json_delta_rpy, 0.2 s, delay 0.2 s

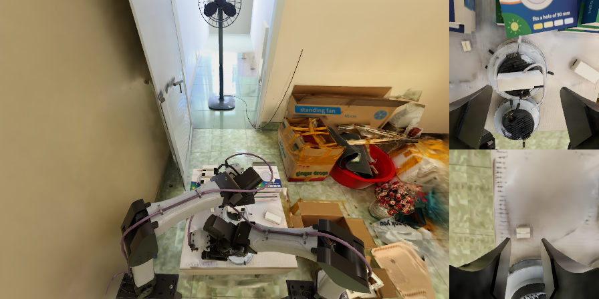R 116 73 55, -2 56 -83, 100 8 3, 36. L 280 -10 165, 55 -5 -83, 10 -99 13, 85. Camera -77 23 837, 69 3 -72, 4 -100 0

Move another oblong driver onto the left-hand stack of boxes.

{"right": {"position": {"x": -0.5, "y": -0.1, "z": 0.4}, "rotation": {"roll": 0.1, "pitch": -0.1, "yaw": 0.0}}, "left": {"position": {"x": 0.8, "y": 0.2, "z": -0.7}, "rotation": {"roll": 0.2, "pitch": 0.0, "yaw": -0.1}, "grip": 0.99}}
